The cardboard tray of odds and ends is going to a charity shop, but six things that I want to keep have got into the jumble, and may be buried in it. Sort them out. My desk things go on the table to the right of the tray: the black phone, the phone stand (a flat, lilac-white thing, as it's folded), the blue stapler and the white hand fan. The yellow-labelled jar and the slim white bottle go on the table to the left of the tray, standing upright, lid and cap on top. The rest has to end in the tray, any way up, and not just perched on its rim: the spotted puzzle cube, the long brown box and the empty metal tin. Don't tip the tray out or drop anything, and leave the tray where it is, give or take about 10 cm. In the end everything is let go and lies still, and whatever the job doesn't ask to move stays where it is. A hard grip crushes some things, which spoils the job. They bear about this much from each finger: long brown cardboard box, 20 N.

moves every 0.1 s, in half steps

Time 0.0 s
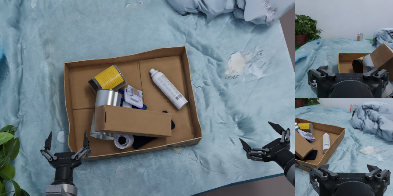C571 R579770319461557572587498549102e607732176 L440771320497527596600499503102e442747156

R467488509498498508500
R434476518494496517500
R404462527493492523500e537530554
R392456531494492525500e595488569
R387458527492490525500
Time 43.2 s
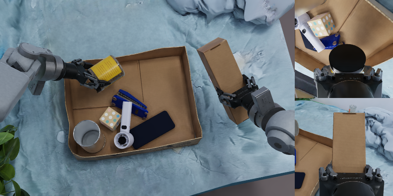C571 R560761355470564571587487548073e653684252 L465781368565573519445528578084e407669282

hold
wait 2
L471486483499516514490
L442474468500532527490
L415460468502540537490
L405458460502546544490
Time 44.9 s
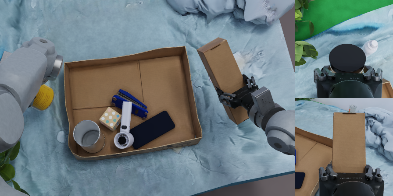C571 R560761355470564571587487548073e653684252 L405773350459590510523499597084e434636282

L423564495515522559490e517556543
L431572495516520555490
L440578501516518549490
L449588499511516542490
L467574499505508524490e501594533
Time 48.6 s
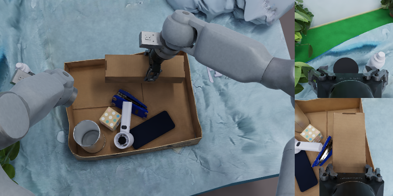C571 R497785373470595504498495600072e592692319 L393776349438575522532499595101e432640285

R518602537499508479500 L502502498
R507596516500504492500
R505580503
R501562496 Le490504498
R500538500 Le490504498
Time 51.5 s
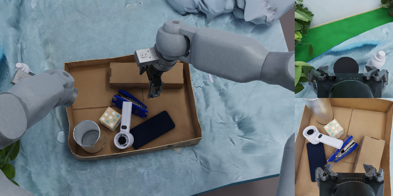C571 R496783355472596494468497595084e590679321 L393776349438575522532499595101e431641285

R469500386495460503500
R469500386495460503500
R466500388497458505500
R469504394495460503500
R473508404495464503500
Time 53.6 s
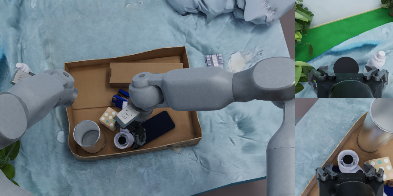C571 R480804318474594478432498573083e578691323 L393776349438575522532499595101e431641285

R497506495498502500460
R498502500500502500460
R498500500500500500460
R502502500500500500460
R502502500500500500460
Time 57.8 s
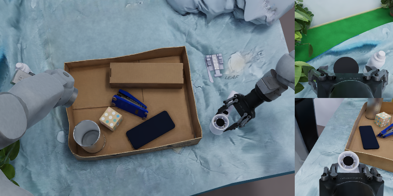C571 R558794327439571466453502588055e639691286 L393776349438575522532499595101e431641285

R508584494e482544516
R506564493e485540511
R500540498
R500530498
R500516500
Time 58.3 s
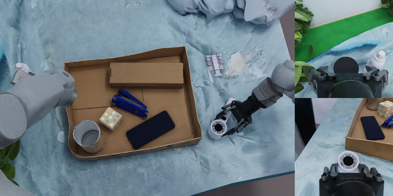C571 R559806326439571465454504589055e636697288 L393776349438575522532499595101e431641285

R500508498
R500504498
hold
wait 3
R500500500498500500522
R500500500498500500522
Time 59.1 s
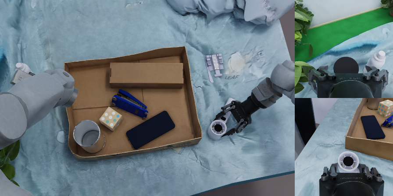C571 R559806326439571465454504589062e635698289 L393776349438575522532499595101e431641285

R500500500500500500519
R502500498500500500507
hold
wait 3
R517474508
R533446518
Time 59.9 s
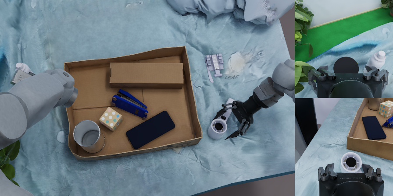C571 R561803326439571464453505588075e636697288 L393776349438575522532499595101e431641285

R541418536502504500500
R540406542500506502500
R487412540493526503500
R436428539489546504500
R402452523486546507500
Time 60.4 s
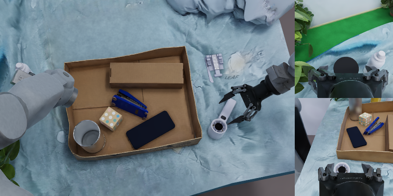C571 R558784335431567475476511596075e641691282 L393776349438575522532499595101e431641285

R393470521484546507500
R387486517484544507500e502520492
R388492513485542505500e499528496
R386498513484544507500
R384502512484542507500
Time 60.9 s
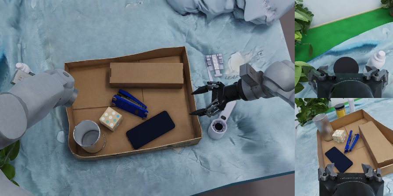C571 R531782342421562499518525595075e641696281 L393776349438575522532499595101e431641285

R385516509483540504500
R387522511485540505500
R400538506487534505500e468560523
R413548503488528506500e464568523
R436542504493516505500
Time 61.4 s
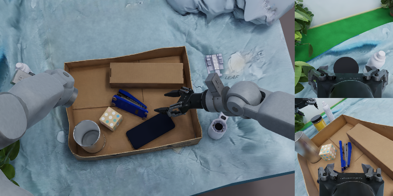C571 R507790346422560517546537581076e634707287 L393776349438575522532499595101e431641285

R452528501498506502500
R473516510
R480510506
R490506506
R495502505
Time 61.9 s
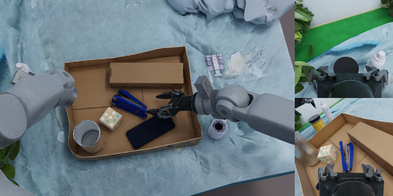C571 R501794347422560518547537580076e630711291 L393776349438575522532499595101e431641285

hold
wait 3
R474516506505500497500
R451532509510500494500
R459524501507498497500
R463530502
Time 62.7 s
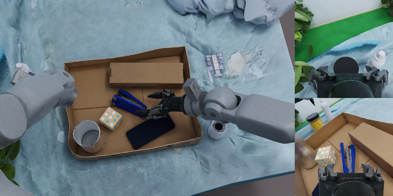C571 R494798349423560521548533581076e624715294 L393776349438575522532499595101e431641285

R458542515
R457536507
R470530507
R473530510e470530505
R476524505e475528502
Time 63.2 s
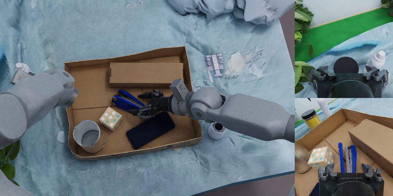C571 R485806351423560521548533582076e616722298 L393776349438575522532499595101e431641285

R483516504
R493508505500500500460
R498502502500500500460
R500500500500500500460
R502500500500500498460
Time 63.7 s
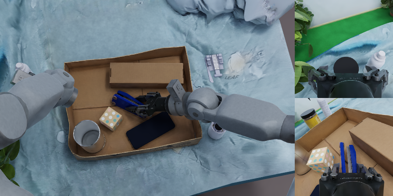C571 R483807351423560521548533581046e614724298 L393776349438575522532499595101e431641285

R503502503500500498460
R502502502500500498460
R502502502500500500460
R502490502
R502476500
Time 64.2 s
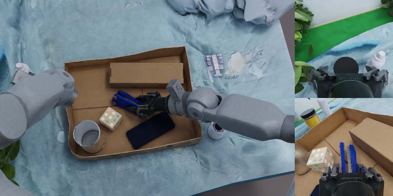C571 R483807351424561521548533581046e614723298 L393776349438575522532499595101e431641285

R502452500
R496430501
R491418502
R491416502
R492426500
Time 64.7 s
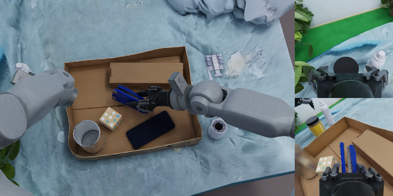C571 R484793351424562521549533581046e618718298 L393776349438575522532499595101e431641285

R492436500e511488496
R494462499
R494480499
R497494497
R497494497
R495494497
R497494497
R497496497
R498496500
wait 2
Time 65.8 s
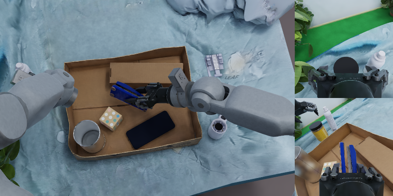C571 R483787351423561521548533581046e621716297 L393776349438575522532499595101e431641285

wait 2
R531488509500506498490
R563478521498510498490
R595474532501514496490
R607470535501516496490
R611478534500516498490
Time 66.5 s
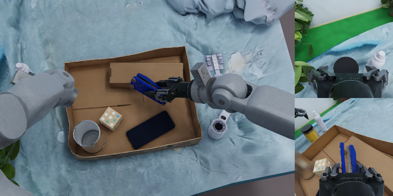C571 R503781357427562528557532576046e631710290 L393776349438575522532499595101e431641285

R613482536500514498490
R615492537498514498490
R615494537499514496490
R616496539501514496490
R618496539501514496490
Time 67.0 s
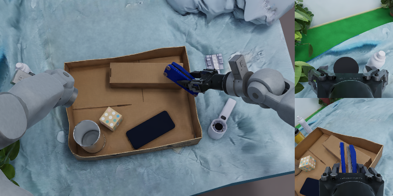C571 R531779365432564536566532568046e642701278 L393776349438575522532499595101e431641285

R620502540501514496490e527484455
R618502539500514498490e524488458
R619510535498516498490
R621514536499516496490
R619518537499514496490
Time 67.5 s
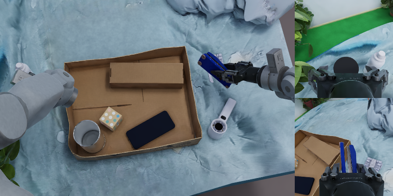C571 R559780374437565543574531560046e647697269 L393776349438575522532499595101e431641285

R621522538499514496490
R619536535499514496490
R616548533499514496490
R607566527499514496490
R599578527499512496490e490534508
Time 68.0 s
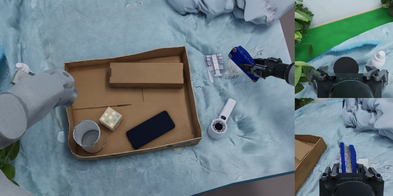C571 R586790383444566550580529552046e647698268 L393776349438575522532499595101e431641285

R574590517497510497490e484546515
R554592514498508500490
R527576506
R512562501
R504542499
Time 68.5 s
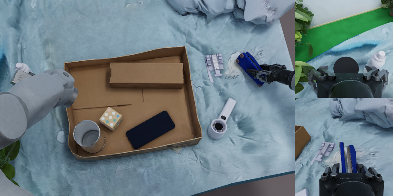C571 R595807385446566552582529549046e643707272 L393776349438575522532499595101e431641285

R503532497
R505518497
R503510497
R501506496
R500506498
R500506498
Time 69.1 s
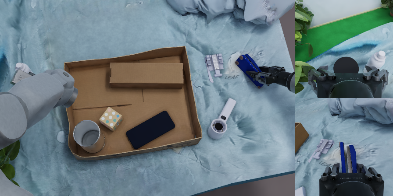C571 R595810385446566552583529548046e643708273 L393776349438575522532499595101e431641285

R500504498
hold
hold
R500500500500500500522
R500500500500500500522
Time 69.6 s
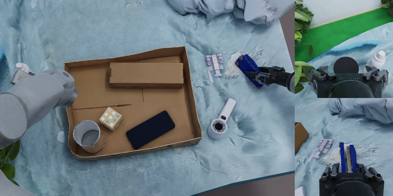C571 R595810385446567552583529548054e643708273 L393776349438575522532499595101e431641285

R500500500500500500519
R500500500500500500507
hold
hold
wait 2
R516474485
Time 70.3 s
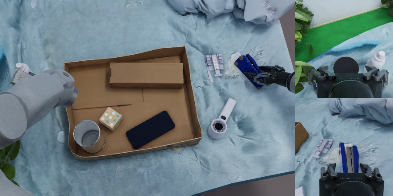C571 R595809385446566552582529549067e643707272 L393776349438575522532499595101e431641285

R529448470
R541422456500498498500
R534412448501494496500
R481420447503474486512
R434432448505456479512
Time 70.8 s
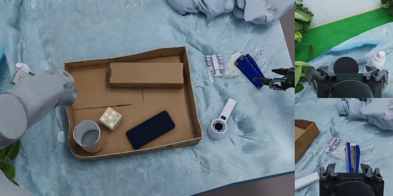C571 R599792372446571545578522559073e650694262 L393776349438575522532499595101e431641285

R393446455506450481514
R393460457507452479508
R389472454505452479507
R386476453506452481500
R386482453506454481500e486530527
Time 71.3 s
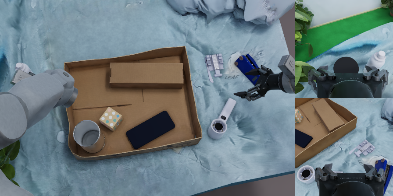C571 R574786360446581525548505588086e649695265 L393776349438575522532499595101e431641285

R386488451504456481500e482538535
R382492450504456482500
R384496449504456482500
R386494451506456483500
R386498449504456482500
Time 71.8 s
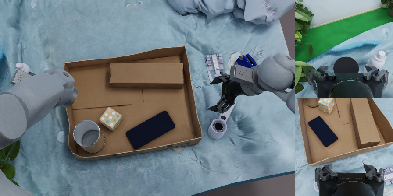C571 R547785348456589509511496599086e641702278 L393776349438575522532499595101e431641285

R388500450504456481500
R388502450504456481500
R389506448504456481500
R390512450504456481500
R396522452504456481500
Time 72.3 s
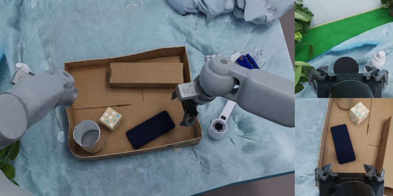C571 R519788335471596498471494595086e623704300 L393776349438575522532499595101e431641285

R403532457505456477500
R426554467504468482500e392474576
R441570478505478487500
R474566488502490492500
R483552492
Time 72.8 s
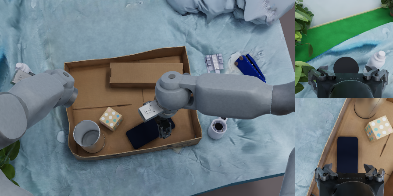C571 R504801328483598496450495587086e601701315 L393776349438575522532499595101e431641285

R498538500
R498528498
R500514500
R500506500
hold
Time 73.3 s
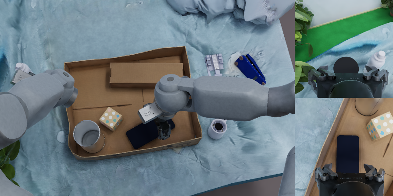C571 R504805328483598495450495587086e600704315 L393776349438575522532499595101e431641285

hold
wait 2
R498518502500500500514
R496532501500500500514
R496534499498500500510
R497528497
